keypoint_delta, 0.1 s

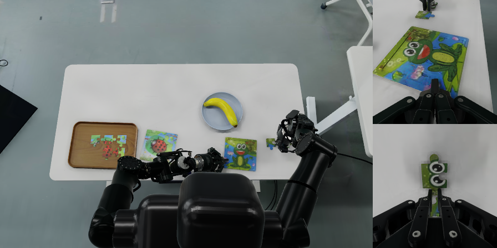R 428 1280 345, 0 100 0, -3 0 -100, 12. L 179 1278 261, 78 59 19, 23 1 -97, 0. Camera 1296, 0 95 32, 100 0 0

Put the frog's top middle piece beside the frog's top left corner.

R499499501501501489501501512 L495505499496505501496505501
